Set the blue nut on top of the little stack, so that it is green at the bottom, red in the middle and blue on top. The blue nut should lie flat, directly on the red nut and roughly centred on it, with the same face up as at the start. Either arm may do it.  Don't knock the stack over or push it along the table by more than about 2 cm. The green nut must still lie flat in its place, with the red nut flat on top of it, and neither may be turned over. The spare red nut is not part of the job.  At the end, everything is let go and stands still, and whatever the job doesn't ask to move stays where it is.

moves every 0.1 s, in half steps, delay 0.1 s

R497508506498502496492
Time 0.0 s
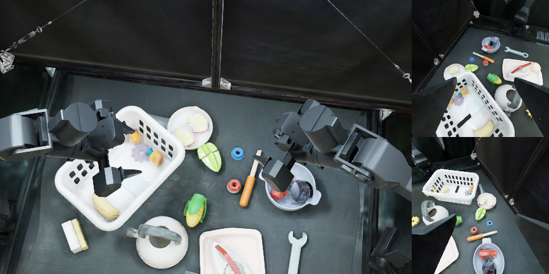C568 R529764357436564542553498585087 L464768352573566514521499402086

R493518511494502495492
R488538525487508487493
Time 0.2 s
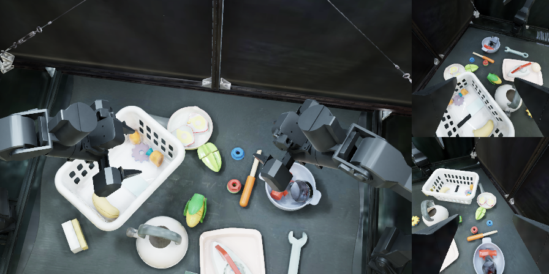C568 R528766358437566541553498585078 L464768352573566514521499402086

R483558536482512481494
R474584548476516472490
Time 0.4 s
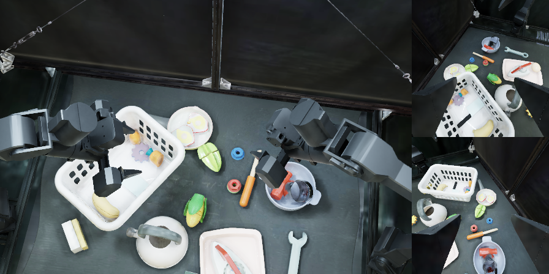C568 R527770361441571539556500583071 L464768352573566514521499402086

R471600555469518468500
R473616557465520465489
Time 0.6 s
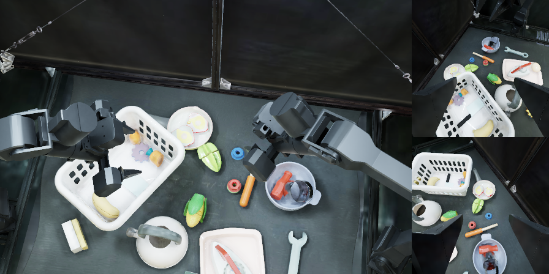C568 R524779366451580536560501580064 L464768352573566514521499402086

R474626552465520461500
R477624542467520463490
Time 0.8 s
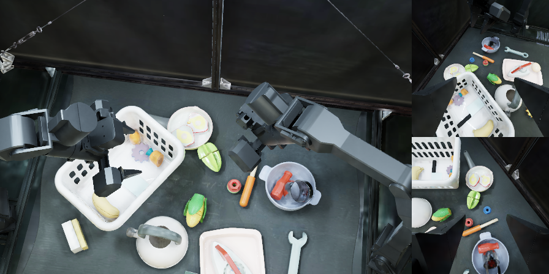C568 R521792371465589528566503575056 L464768352573566514521499402086

R483622534467520465500
R492604521471518470489
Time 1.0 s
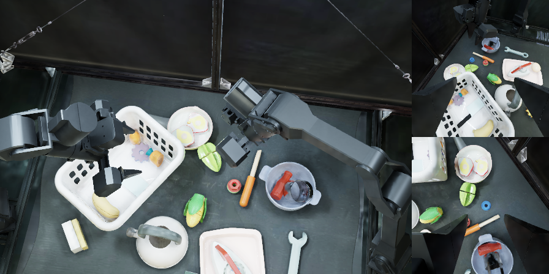C568 R519804375479596519571502570050 L464768352573566514521499402086

R495588512478514476500
R498558504485508485500
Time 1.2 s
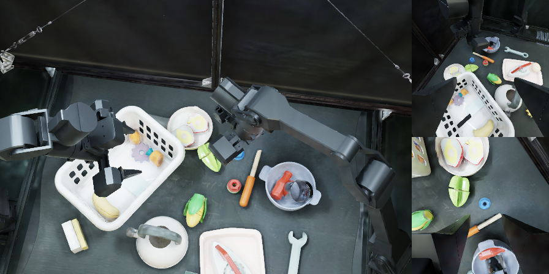C568 R519815377490599510576501565042 L464768352573566514521499402086

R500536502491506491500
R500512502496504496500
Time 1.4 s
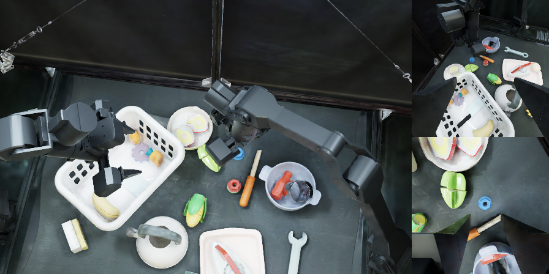C568 R519821377495600506577500563043 L464768352573566514521499402086

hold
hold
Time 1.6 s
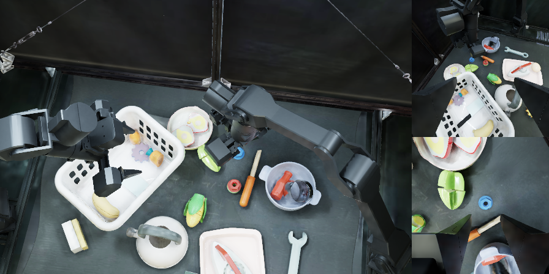C568 R519822377496600505578500562042 L464768352573566514521499402086

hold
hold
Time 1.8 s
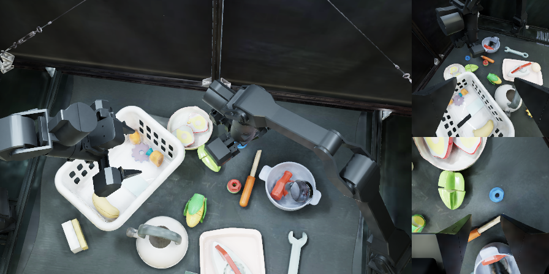C568 R519822377496600505578500562042 L464768352573566514520499402086

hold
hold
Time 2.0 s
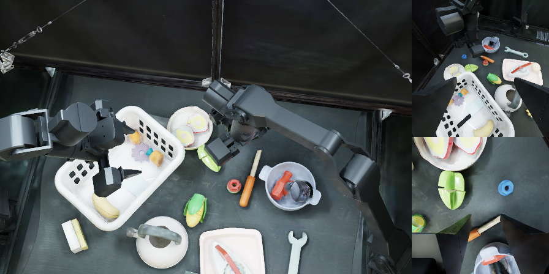C568 R519822377496600505578500562042 L464768352573566514520499402086

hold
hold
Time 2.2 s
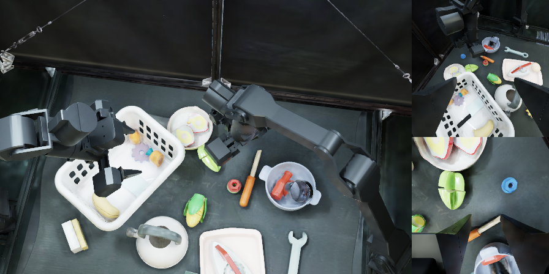C568 R519821377496600505578500562042 L464768352573566514520499402086

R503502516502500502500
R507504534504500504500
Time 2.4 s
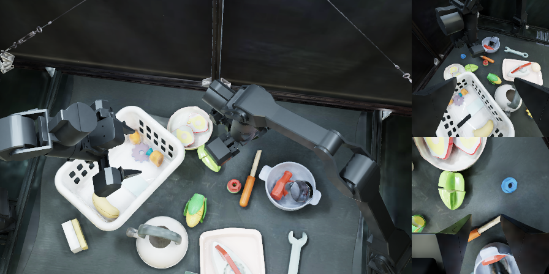C568 R519821378496600505578500562042 L464768352573566514520499402086

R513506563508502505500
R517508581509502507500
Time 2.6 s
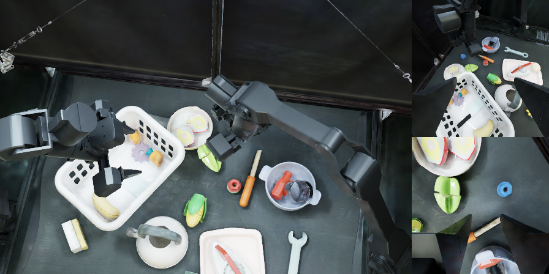C568 R520822382494600507579500562042 L464768352573566514520499402086

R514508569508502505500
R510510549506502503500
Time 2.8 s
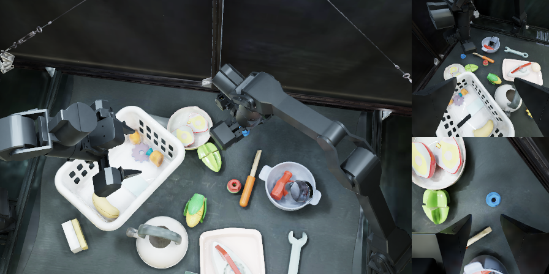C568 R522823390492599510579500561042 L464768352573566514520499402086

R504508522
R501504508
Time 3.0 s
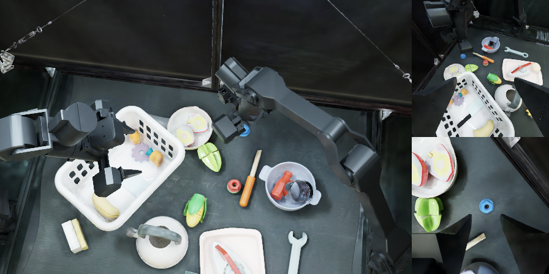C568 R522824394491599511580500561042 L464768352573566514520499402086

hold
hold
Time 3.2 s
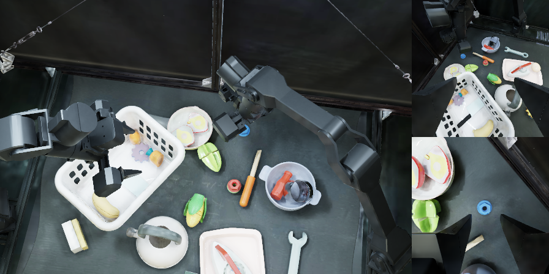C568 R522824394491599512580500560042 L464768352573566514520499402086

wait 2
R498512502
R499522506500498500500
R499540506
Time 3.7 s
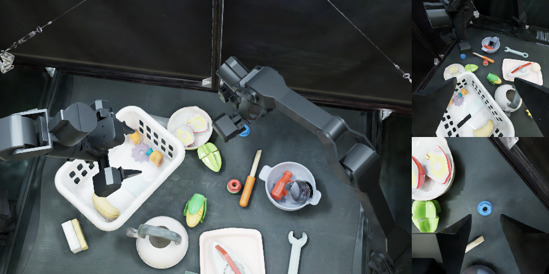C568 R522825395491599512579500561042 L464768352573566514520499402086

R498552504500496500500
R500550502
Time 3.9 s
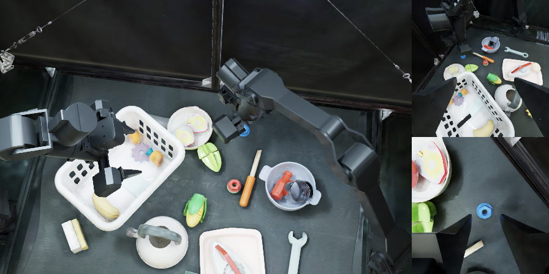C568 R522829395491599512579500561042 L464768352573566514520499402086

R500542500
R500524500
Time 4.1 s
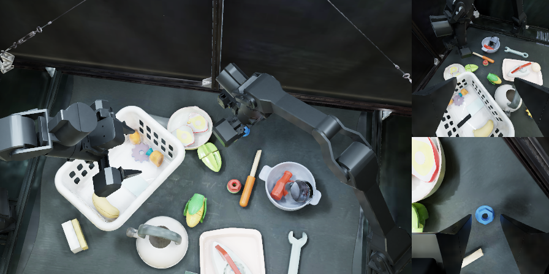C568 R522834395491599512578500562042 L464768352573566514520499402086

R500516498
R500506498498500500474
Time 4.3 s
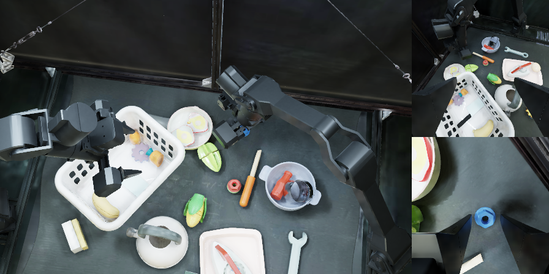C568 R522837395491599512578500562042 L464768352573566514520499402086

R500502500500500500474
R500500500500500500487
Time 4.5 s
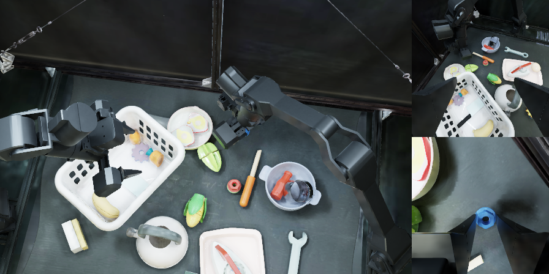C568 R522837395491599511578500562024 L464768352573566514520499402086

hold
hold
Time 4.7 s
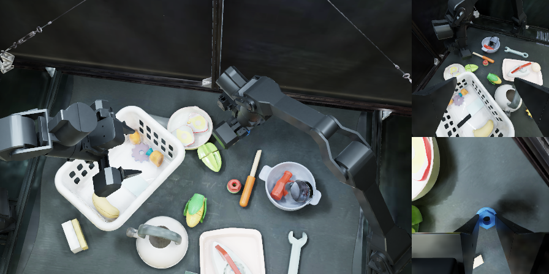C568 R522837395491599511578500562020 L464768352573566514520499402086

hold
R500500500500500500506
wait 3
R500494500
R500488500
